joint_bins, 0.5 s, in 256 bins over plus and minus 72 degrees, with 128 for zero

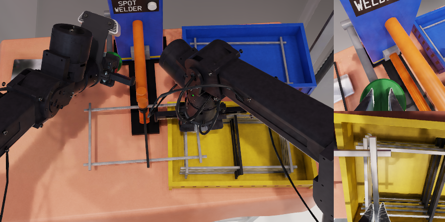R joints 36 109 88 -66 0 35, 300 -93 110, -1 0 -100, -1 -100 0, 5. L joints -27 99 73 -15 -2 0, 438 78 176, 65 -33 -69, -45 -89 0, 16. Camera 1 -3 868, 41 -4 -91, -8 -100 1

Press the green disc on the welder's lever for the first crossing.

128 128 128 128 128 128 0 128 126 136 118 128 128 48
